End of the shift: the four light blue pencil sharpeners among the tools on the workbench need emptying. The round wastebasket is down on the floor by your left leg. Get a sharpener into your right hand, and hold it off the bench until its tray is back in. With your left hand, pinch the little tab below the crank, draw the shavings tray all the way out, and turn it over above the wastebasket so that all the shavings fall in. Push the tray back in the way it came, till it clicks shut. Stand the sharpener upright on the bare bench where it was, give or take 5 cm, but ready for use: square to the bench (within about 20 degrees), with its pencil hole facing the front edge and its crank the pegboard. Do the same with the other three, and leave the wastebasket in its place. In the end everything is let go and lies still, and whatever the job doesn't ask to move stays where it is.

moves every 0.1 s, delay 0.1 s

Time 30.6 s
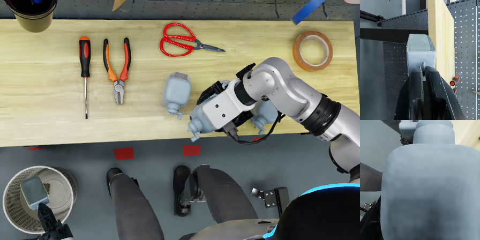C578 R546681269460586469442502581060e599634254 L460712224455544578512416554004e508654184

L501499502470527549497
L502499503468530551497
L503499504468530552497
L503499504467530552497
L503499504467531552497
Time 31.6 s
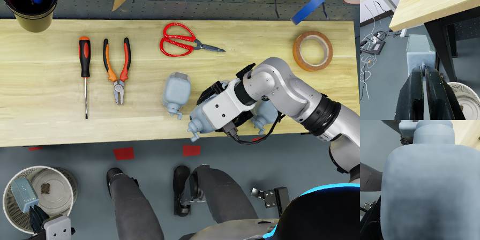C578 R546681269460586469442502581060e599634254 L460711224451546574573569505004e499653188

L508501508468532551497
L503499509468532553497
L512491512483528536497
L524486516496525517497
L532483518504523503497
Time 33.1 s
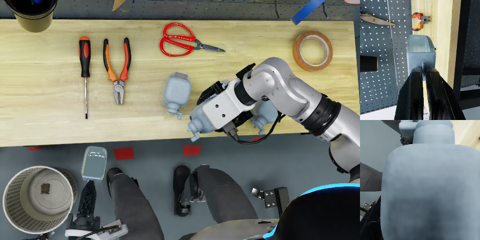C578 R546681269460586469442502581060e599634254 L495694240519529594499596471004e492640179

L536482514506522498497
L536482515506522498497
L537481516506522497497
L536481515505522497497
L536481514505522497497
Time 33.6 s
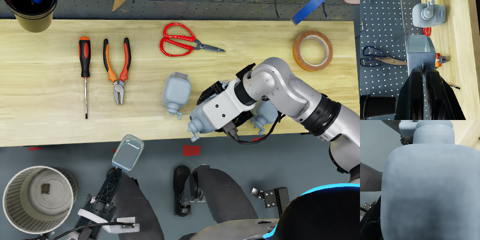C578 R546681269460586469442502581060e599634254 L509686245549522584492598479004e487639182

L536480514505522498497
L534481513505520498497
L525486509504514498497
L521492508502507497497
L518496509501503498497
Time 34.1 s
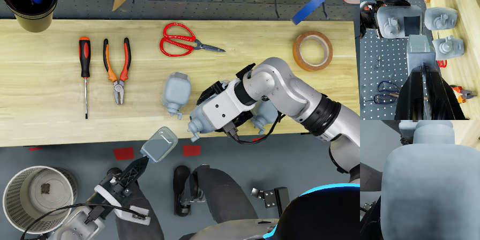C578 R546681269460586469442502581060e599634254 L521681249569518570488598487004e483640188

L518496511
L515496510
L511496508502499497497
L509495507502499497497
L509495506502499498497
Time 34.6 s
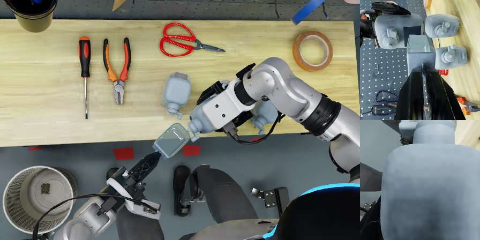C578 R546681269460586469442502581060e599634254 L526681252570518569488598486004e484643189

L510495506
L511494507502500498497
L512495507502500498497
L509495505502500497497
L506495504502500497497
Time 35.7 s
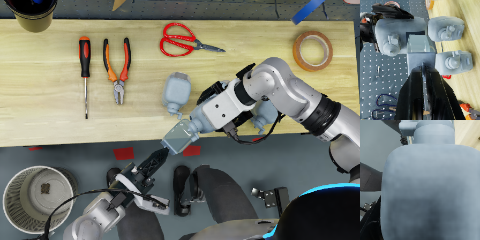C578 R546681269460586469442502581060e599634254 L530680254570517569489599487004e486645189

L501497501
L500498501
hold
hold
hold
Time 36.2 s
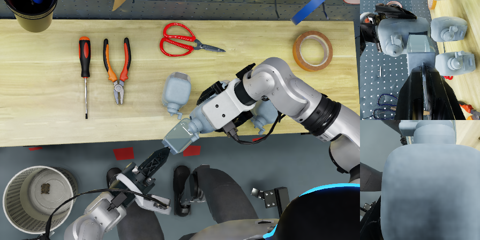C578 R546681269460586469442502581060e599634254 L530680254570515570490599488004e486645189

hold
L502498501499500501497
L503497502
L504497503
L503497503501499500497
L504498504502499498497
L505499504503499497497
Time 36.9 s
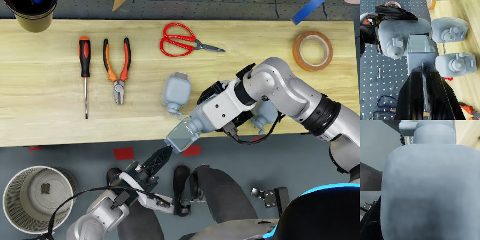C578 R546681270460586469442502581060e599634254 L531679255569517570489599487004e486645189

L506500500503500497497
L507500497503501498497
L506499497503502498497
L506499497503502498497
L504500499503504498497
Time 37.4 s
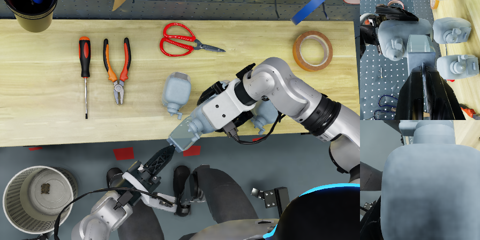C578 R546681269460586469442503581060e599634254 L533680255570513571492599490004e487647190

L503500500503506497497
L503501502503508497497
L504501503503509496497
L504501504503509496497
L503502504502508496497
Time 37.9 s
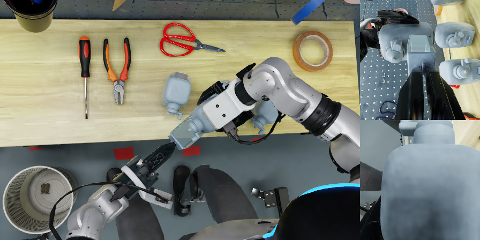C578 R546681270460586469442503581060e599634254 L533681257576508564494600495003e486649195

L503501503501507497497
L504501504501506497497
L504501504501505498497
L505501505501504498497
L504501503501503498497
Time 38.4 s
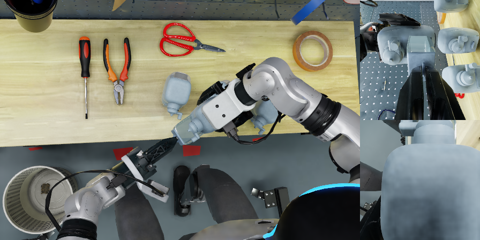C578 R546681269460586469442503581060e599634254 L534681259581504558498600496004e486651201

L505501504501503499497
L505501505
L506501505501502499497
L506500505
L506500505
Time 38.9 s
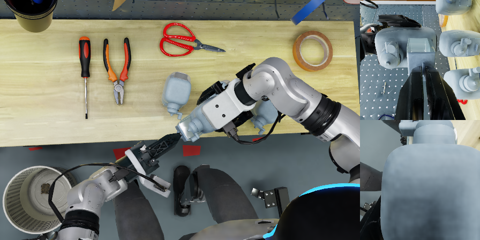C578 R546681270460586469442502581060e599634254 L536682261583502556499600497004e487652204

L506500505
L507500506
L507500506
L506500506
L506499506500501500497
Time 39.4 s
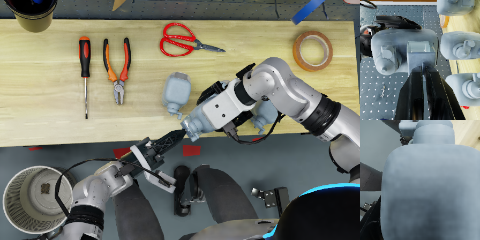C578 R546681270460586469442502582060e599634254 L539682263583502556500600497004e488654206

L507499506500502500497
L506499506
L507499506501501499497
L507499507
L506499507501501499497
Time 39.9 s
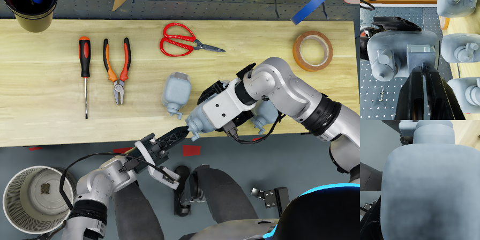C578 R546681270460586469443502582060e599634254 L542682265584502554500600497003e489655208

L506498507
L507497507502502499497
L505497506
R498500498 L506496506
R497499497 L508495507
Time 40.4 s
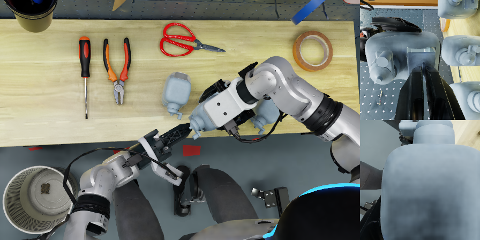C578 R547682271460587470444503583060e600634254 L543682265585501553500600497003e490656210

R497499497 L507495507
R496499497 L506495506
R495498497 L504495505
R495499497 L503495505
R495499497 L503495504
R495499496 L503495504
R495498496 L503495504
R495498496 L503495504
R495498496 L503495504
R495498496 L501495503502500498514
R495498496 L500495502502500498512
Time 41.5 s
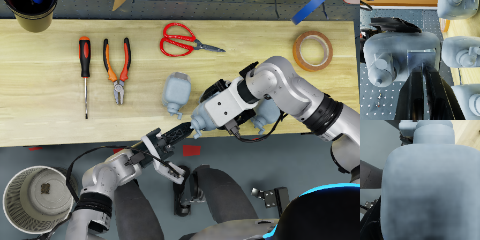C578 R547682271461587470443503582060e600634254 L544682266585501552500600497010e490655210

R496499497 L492496497502500499509
R497499498 L486496493
R499500500500505500490 L476497487
R504500504501511499490e508495499 L469499483
R504500504501510499490e508495499 L476500486
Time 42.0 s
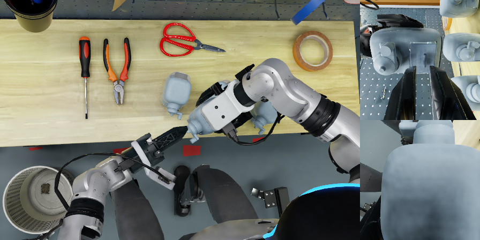C578 R546681269458586471446502584060e601634253 L535681261585499553502600499015e486652206

R507500506502514499490 L478501485500498501500
R507499508504519500490 L476502480500496502500
R511498511506523500490 L471502476501496503500
R512496513507524501490 L471501477502496503500
R516495515507524501490 L471501477502496503500
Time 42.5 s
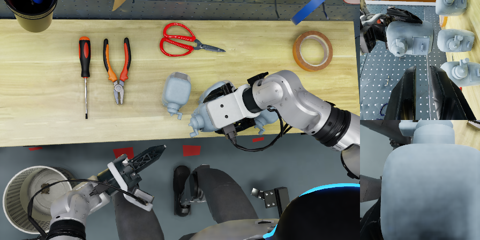C578 R549681271453587485467498594060e606634250 L525681253582500557502600498015e483647201

R519494517507524501490 L470503475501495503500
R521494519508523502490 L480503484500497503500
R523494520509523502490 L489503494
R525494521509523502490 L496503499
R526493522509523503490 L497503499
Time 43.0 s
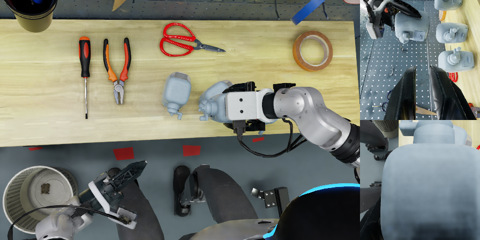C578 R558680277449585512504488599060e613637242 L518681247580500561501600499015e481644197

R527494523508523503490 L497503499
R527495522507523504490 L497503499
R528496523506524504490 L498503499
R530497522506524503490 L499502499
R530497522504524503490
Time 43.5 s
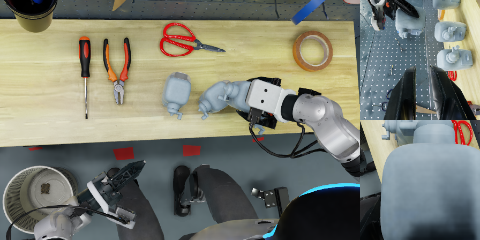C578 R568680283451581533534483593060e617639235 L518682247580501561499600499015e481644197

R530498521503524504490
R530500521502524504490
R533503521501524503490 Le497498504
R532504520501524503490 Le497498504
R533506519500524503490
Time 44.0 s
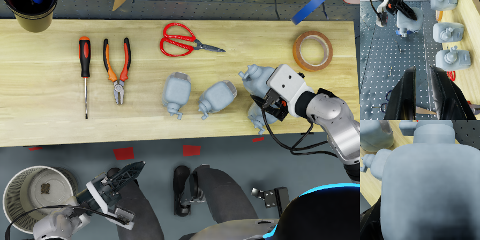C578 R579680292459576551566486574060e616644230 L518682246580503560498600499015e480643197

R533507518500524503490
R534508517500524503490
R534510516500524503490
R535511516499524503490
R535511516499524503490
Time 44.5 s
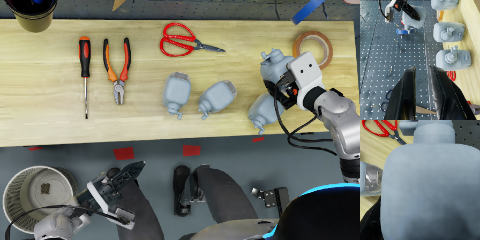C578 R589684298471573561586492550060e613648229 L518682246580502560499600498015e480643197

R534511515499524502490
R530509514498523502490
R528509512496523502490
R524515508492522502490
R521521506490521501490
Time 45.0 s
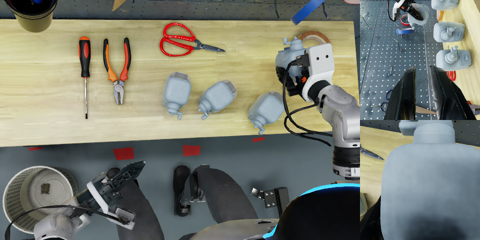C578 R599688304487575565598501519060e607650232 L518682246580502560499600498015e480643197

R518532503489520500490
R517536501490518499490
R515530500492514497490
R513524501494510496490
R510520501495507496490
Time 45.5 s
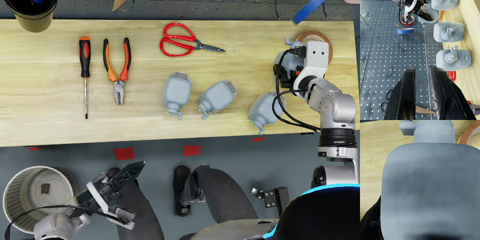C578 R602701305499583556600506494060e600650238 L518682246580502560499600498015e480643197

R509516500496505496490
R508514500497503496490
R507511501497502497490
R506510501498502497490
R506507500498501497490
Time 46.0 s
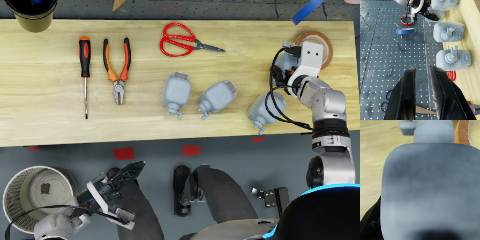C578 R604708304503586551599505486060e597648243 L518682246580502560499600498015e480643197

R505506500498500496490
R505505502498499496490
R506506502498499496490
R505507500498498496490
R506504499499498496490
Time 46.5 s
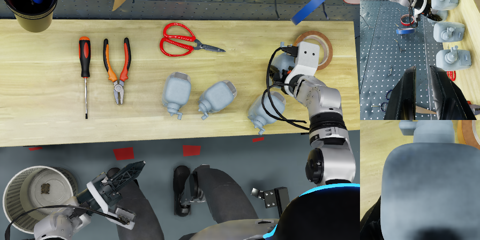C578 R603711304503587549599505485060e596646246 L518682246580502560499600498015e480643197

R506501500500498496490
R506500499499498496490
R506500499499498496490
R506500498499498496490
R506500499499498496490
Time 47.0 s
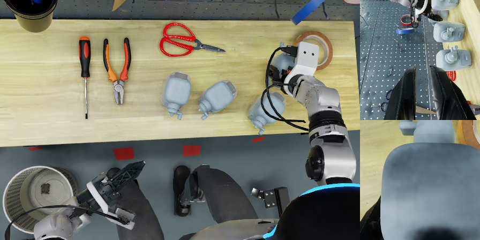C578 R604711305504587550599504485060e596646247 L518682246580502560499600498015e480643197

R505500499499499497490
R504500499
R503500500
R502500500
hold
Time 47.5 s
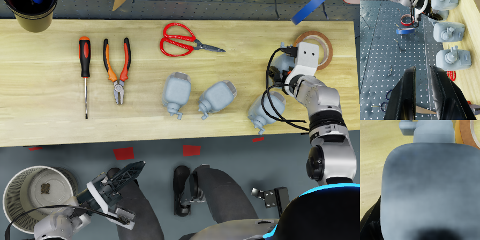C578 R605711305505587549599502486060e596645247 L518682246580502560499600498015e480643197

hold
hold
R500500500500500500516
R500500500500500500516
R500500500500500500513
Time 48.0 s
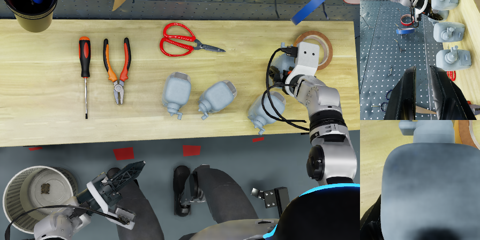C578 R605711305505587549599502486073e596645247 L518682246580502560499600498015e480643197

hold
hold
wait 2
R498489496499495500500
R497479493498490500500
R493461490497483501500
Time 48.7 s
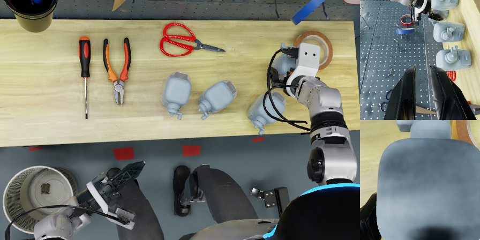C578 R606707303504588547600500493074e599646244 L518682246580502560499600498015e480643197

R488451488497479502500
R488458486496476501500
R486470486495476501500
R488486488494476501500
R488495489494477501500
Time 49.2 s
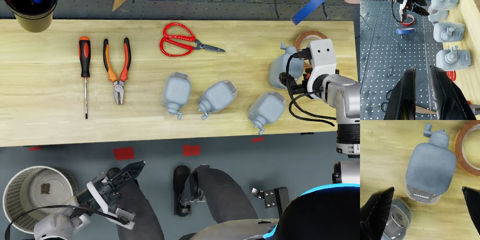C578 R604693298491591541597499524074e608644240 L518682246580502560499600498015e480643197

R489498492495477501500
R490499493495477501500
R492499492495477500500
R494499492496477499500
R495499492497478498500
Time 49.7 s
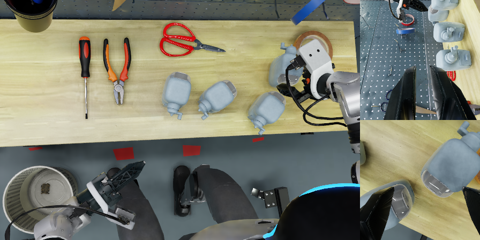C578 R600692295478594528582502557074e613638242 L518682246580502560499600498015e480643197

R495498492497478497500
R495498493497478497500
R495497494498477497500
R495497494498477497500
R497497493498478497500
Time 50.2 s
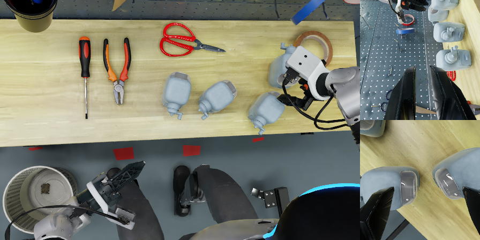C578 R597692290475596513554502584074e615634243 L518682246580502560499600498015e480643197

R497497494498478497500
R497496494499478497500
R497496495500478496500
R497496495500478496500
R495496495500477497500
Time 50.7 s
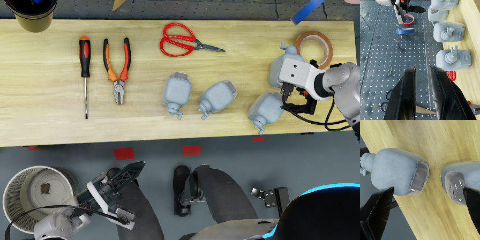C578 R595692287478598503526503597074e616631244 L518682246580502560499600498015e480643197

R496496495500477497500
R496495495501478496500
R495495495501478496500
R495495495502478496500
R495495496502477497500
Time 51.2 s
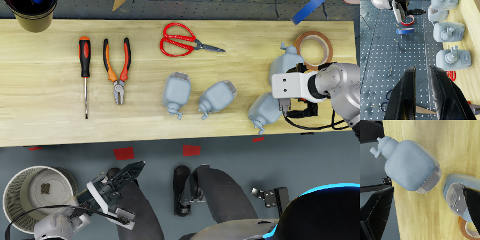C578 R593691283485599496491503600074e616629245 L518682246580502560499600498015e480643197

R495495496502477497500
R495495496502477497500
R497496499502486498500
R497496499502486498500
R497496500503483498500
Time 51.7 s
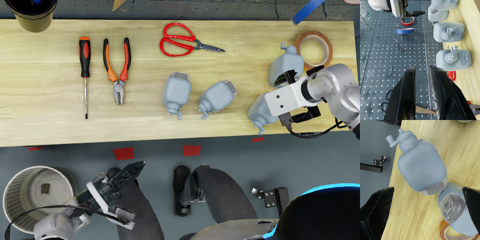C578 R591690280492599493459503591074e616628245 L518682246580502560499600498015e480643197

R496496499504479497500
R497496500504478497500
R497496500504478498500
R498496501504477498500
R498497502504480498500
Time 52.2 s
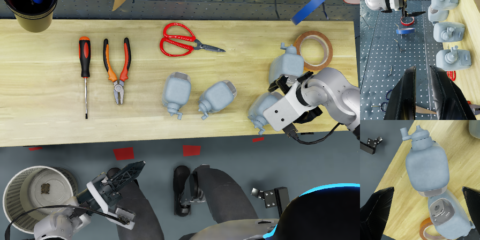C578 R591690278499600495433503575074e616626246 L518682246580502560499600498015e480643197

R498497503504484499500
R498497504503491500500
R498497504502497501500
R498497505
R498497505
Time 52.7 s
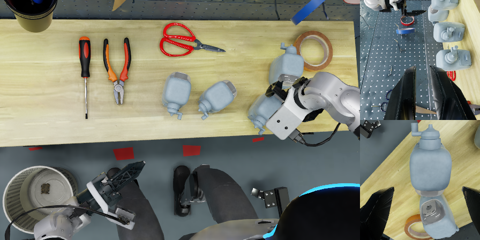C578 R591690277502600497423503564074e616626246 L518682246580502560499600498015e480643197

R498497505
R498497505
R498497505
R498498503
R499499502
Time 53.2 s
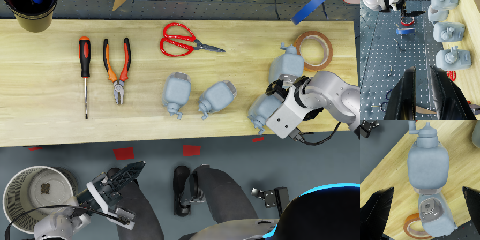C578 R591689279501600498423502564074e616626246 L518682246580502560499600498015e480643197

hold
hold
hold
hold
R500506499500499500500
R500512499
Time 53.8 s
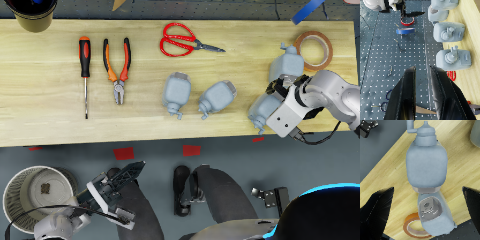C578 R590690279500600499423501564074e615627246 L518682246580502560499600498015e480643197

R501526498500498499500
R503535496
R504531497
R506526497499499498500
R506524497
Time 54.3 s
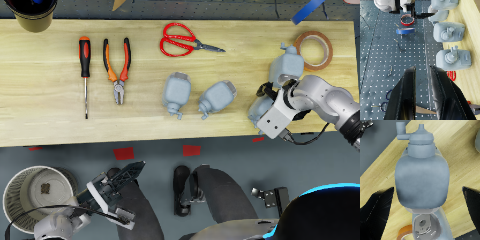C578 R589700279499600499422500563074e612631247 L518682246580502560499600498015e480643197

R505523496
R506519496
R506516496
R505513496
R504512495499499499500
